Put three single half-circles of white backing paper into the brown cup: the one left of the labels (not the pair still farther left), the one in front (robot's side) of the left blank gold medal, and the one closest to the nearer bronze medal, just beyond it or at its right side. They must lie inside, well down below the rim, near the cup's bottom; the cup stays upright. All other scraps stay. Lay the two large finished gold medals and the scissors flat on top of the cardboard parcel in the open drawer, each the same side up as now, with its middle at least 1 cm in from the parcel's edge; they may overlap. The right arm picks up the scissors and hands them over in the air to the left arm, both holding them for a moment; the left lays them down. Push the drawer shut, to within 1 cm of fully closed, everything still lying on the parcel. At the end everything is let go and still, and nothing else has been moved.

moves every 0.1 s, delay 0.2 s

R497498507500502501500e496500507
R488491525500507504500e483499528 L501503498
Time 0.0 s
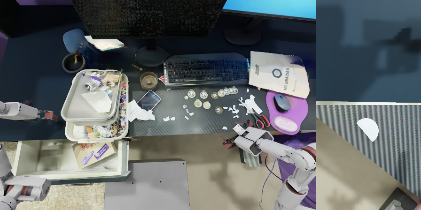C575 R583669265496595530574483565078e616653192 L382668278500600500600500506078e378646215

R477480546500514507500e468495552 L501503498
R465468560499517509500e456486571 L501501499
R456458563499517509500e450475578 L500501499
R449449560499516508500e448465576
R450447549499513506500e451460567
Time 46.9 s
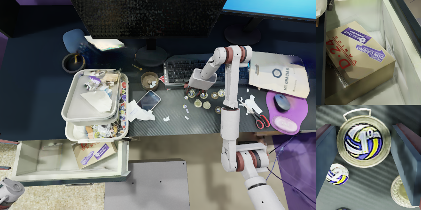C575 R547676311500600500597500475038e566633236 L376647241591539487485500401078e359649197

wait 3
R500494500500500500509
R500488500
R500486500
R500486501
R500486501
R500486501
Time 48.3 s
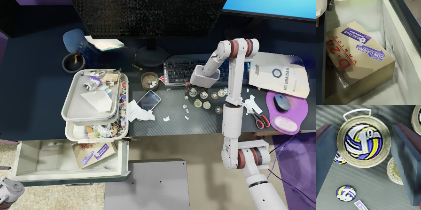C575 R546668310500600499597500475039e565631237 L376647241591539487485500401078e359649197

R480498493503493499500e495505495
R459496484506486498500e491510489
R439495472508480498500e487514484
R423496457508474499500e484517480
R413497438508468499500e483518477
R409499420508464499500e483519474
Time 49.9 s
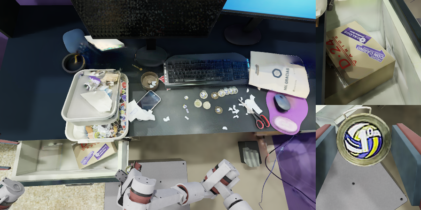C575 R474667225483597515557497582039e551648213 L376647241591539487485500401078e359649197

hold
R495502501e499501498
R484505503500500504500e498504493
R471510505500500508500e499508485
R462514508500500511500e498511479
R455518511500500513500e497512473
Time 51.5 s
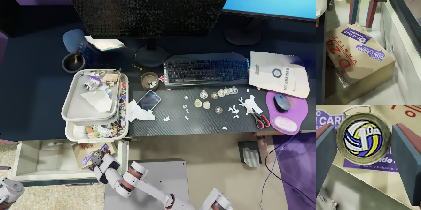C575 R431687240444578527557513581039e548658183 L376647241591539487485500401078e359649197

hold
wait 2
R499503501
R498504501
R499505501
R499505501e507499515
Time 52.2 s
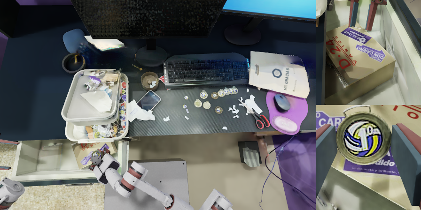C575 R430688240444578527557513581039e549658183 L376647241591539487485500401078e359649197

R499504501e508499518
R500504503
R499504501
R499503500
R499503500e505498513
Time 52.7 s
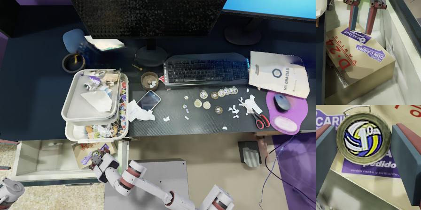C575 R430690240444578527557513581039e550658187 L376647241591539487485500401078e359649197

R500503500e506498516
R501502502
R500502501
R499502500
R499503500
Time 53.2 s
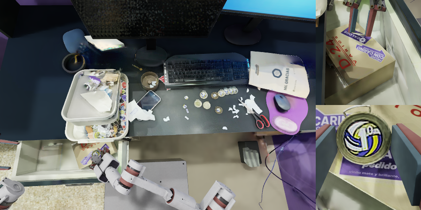C575 R429691240444578527557513581039e552658190 L376647241591539487485500401078e359649197

R499503501e503498509
R500502500e503498510
R500502501
R499503501
R500502501
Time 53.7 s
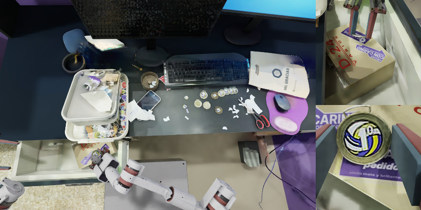C575 R429693240444578527557513581039e553657192 L376647241591539487485500401078e359649197

hold
hold
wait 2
R500500500500500500514
R500501500500500500509
R500500500500500500505
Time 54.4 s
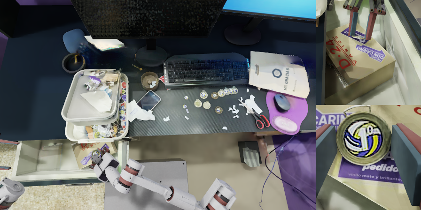C575 R428693241444578527557513581042e553657192 L376647241591539487485500401078e359649197

R500500500
hold
hold
R502494499
R503489498
R504487498
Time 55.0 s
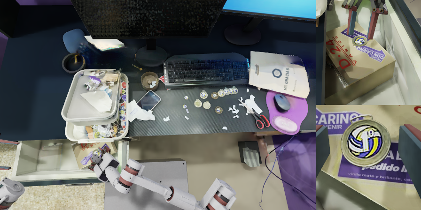C575 R429693240444579527557513581048e553657192 L376647241591539487485500401078e359649197

R504487498
R502490499
R501496500e501498507
Re502498506
hold
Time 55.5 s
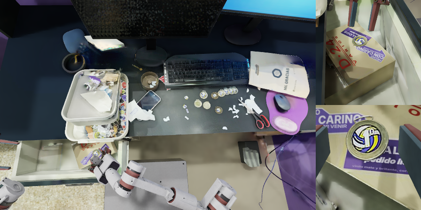C575 R430688240444578527557513581048e553657193 L376647241591539487485500401078e359649197

hold
hold
R504497499499500499500e501499504
R514490497498499498500e506498510
R527480495498498496500e513497517
R540474492498497494500e518496523
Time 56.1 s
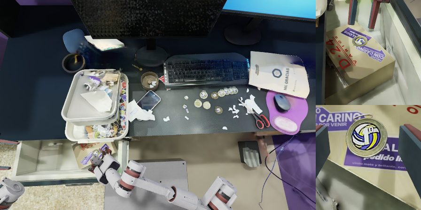C575 R435685238446581524556513582048e556656198 L376647241591539487485500401078e359649197

R549470489498496493500e522494527
R557470486499495492500e524492529
R558473486501495491500e524491528
R555478487502496491500e520491524
R545484491502497493500e516492519
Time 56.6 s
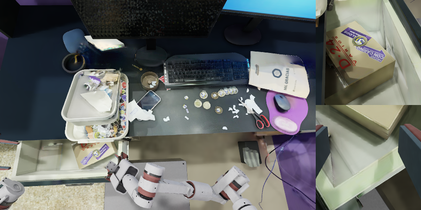C575 R463670231458589518551507586048e564653209 L376647241591539487485500401078e359649197

R528491495502498495500e510495512
R511496499e503497505
hold
hold
hold
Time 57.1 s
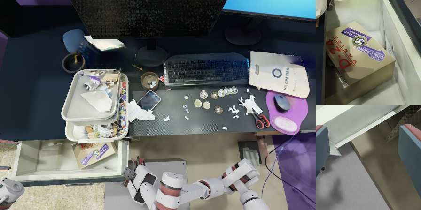C575 R474667229463591519549502587048e569651216 L376647241591539487485500401078e359649197

hold
R503500511500502500500e501499501
R513498542500510499500e502497505
R529497579500520496500e502493511
R550496606499527495500e503489516
R573495616497533494500e506487519
R593497610494535494500e506485521
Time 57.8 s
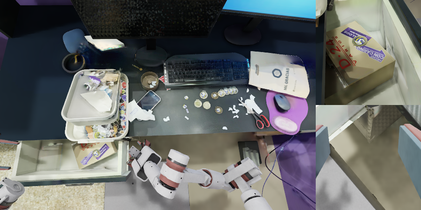C575 R485666259473592528570499572048e570648220 L376647241591539487485500401078e359649197

R605501595491535495500e507483522
R609506572487534496500e508482522
R605509550485530498500e508481522
R590511528484525500500e508482519
R569511512485519501500e507485516
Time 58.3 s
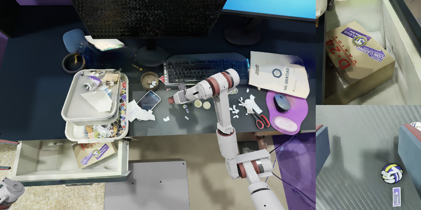C575 R543669307500599515599498512048e573639231 L376647241591539487485500401078e359649197

R549509504488514502500e505488512
R527506500493508502500e504493507
R509502500498502501500e502498502
hold
hold
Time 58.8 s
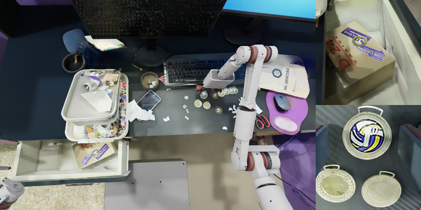C575 R561672309500600500600500495048e576635236 L376647241591539487485500401078e359649197

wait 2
R500502499
R500504499
R500505500
R500504500
R500503500
R500503500
